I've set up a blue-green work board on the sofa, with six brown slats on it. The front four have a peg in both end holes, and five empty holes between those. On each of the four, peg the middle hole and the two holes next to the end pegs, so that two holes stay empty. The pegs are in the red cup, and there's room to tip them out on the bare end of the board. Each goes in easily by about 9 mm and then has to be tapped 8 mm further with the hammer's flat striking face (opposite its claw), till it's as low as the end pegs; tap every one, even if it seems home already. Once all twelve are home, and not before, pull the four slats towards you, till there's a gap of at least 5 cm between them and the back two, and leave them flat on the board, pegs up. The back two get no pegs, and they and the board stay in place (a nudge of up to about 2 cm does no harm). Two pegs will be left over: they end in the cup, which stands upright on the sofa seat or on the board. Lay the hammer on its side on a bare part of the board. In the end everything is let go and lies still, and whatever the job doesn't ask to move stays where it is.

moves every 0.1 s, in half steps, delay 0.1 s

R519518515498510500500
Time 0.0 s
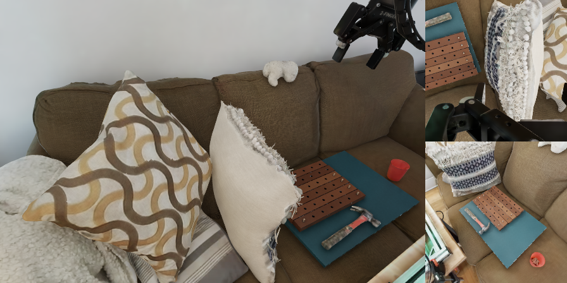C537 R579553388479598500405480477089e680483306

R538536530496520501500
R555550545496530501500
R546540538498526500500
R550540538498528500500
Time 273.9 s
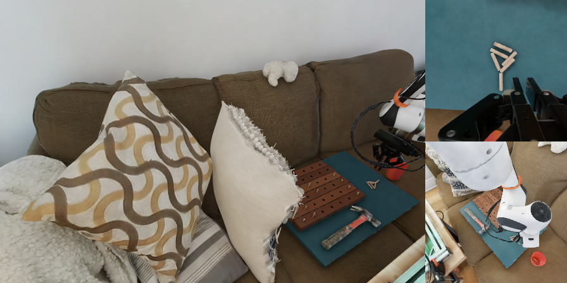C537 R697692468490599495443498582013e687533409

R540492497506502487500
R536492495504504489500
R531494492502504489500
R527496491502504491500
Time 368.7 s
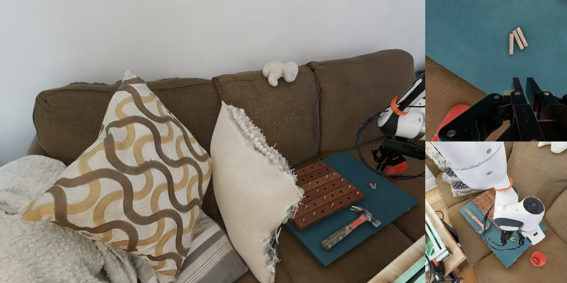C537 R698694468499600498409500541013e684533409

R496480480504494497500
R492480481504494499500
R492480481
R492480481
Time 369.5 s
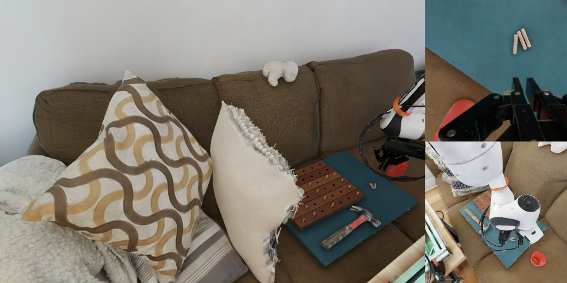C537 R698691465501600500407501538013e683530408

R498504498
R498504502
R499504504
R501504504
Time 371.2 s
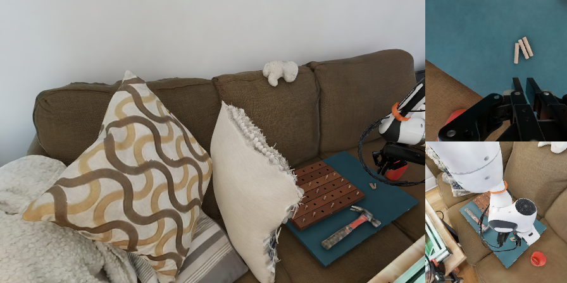C537 R697698464500600499408500538013e685536410

R501558506
R501544508
R501532508
R501524508
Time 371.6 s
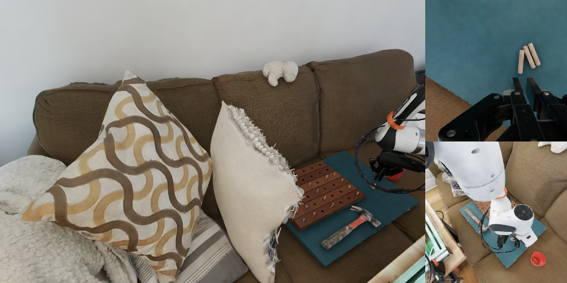C537 R697705463500600499408500538013e685542412

R501522506
R501520506
R501520504
R501520504
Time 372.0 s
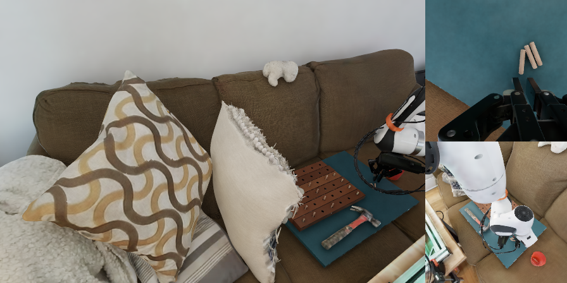C537 R697707464500600500408500538013e685544412

R500518502
R500516502
R500516502
R500514502
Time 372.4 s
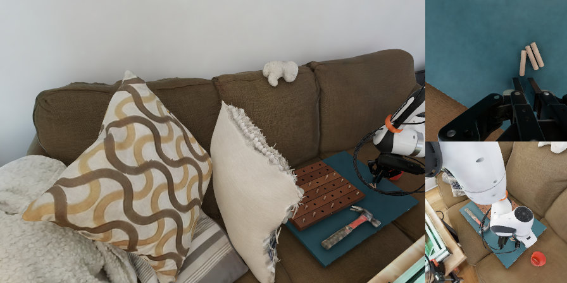C537 R697708464500600500408500538013e685545412

R500514502
R500512502
R500512502
R500510500
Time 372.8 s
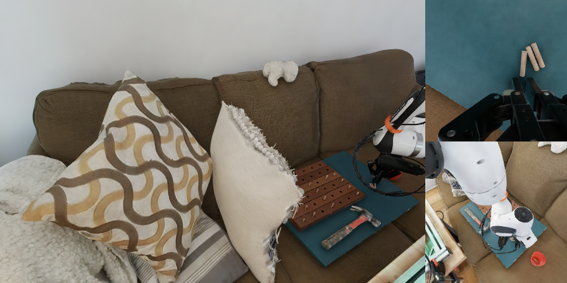C537 R697709464500600500408500538013e685546412

R497510496
R497508493
R496506491
R496504489
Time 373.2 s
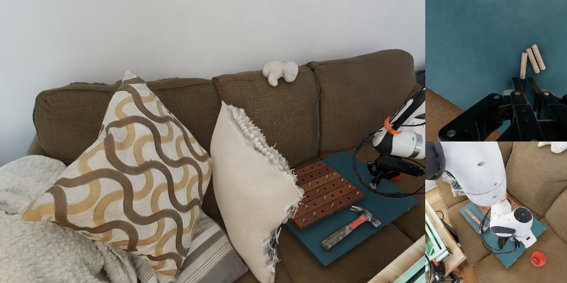C537 R697710463500600500407500538013e685546412

R495502487
R495500485
R493500483
R493502485
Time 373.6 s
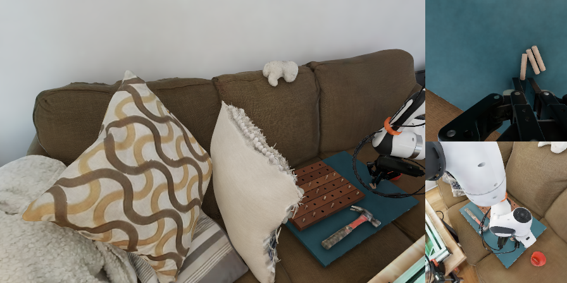C537 R697710463500600500407500538013e685547412

R495502485
R495502485
R495502485
R495502485
R495502485
R495502485
R495502485
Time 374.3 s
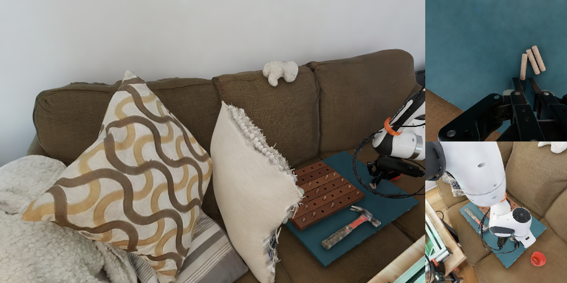C537 R697710463500600501407500538013e685547412

R495502485
R495502485
R495502485
R495502485
R495502485
R495502485
R495502485
R496502491496502501487
R499502496496502501487
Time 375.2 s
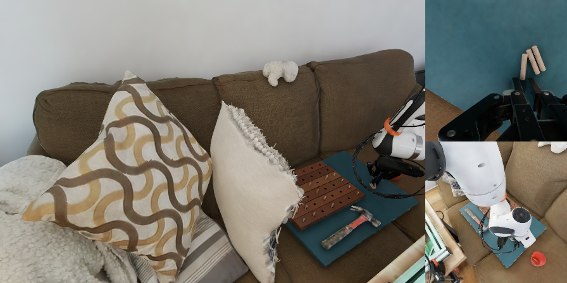C537 R697710463500600501407500538010e685547412

R498502502496502501490
R496502503
R496502503
R496502503
R496502503
R496502503
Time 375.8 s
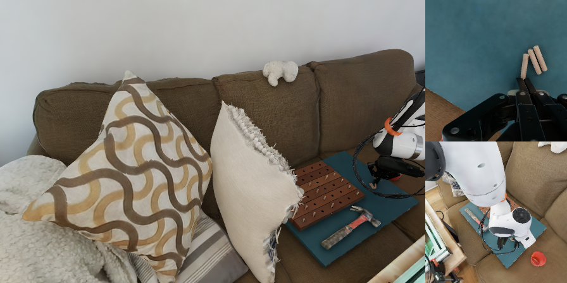C537 R697710463500600501408500538004e685547412

R496502503
hold
hold
hold
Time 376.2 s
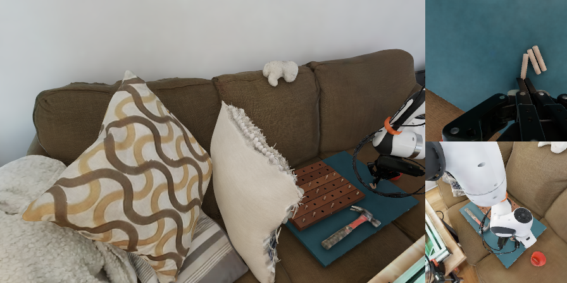C537 R697710463500600499408500538004e685547412

hold
hold
R504498511
R508494521
